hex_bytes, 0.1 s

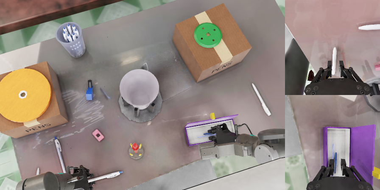R 225 1011 161, -41 86 32, -17 -41 90, 16. L -163 1018 20, 34 94 10, -26 0 96, 16. Camera 1045, 0 96 28, 100 0 0

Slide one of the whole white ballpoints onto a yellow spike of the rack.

82F821735800800800C1A80180181E800800800C8F
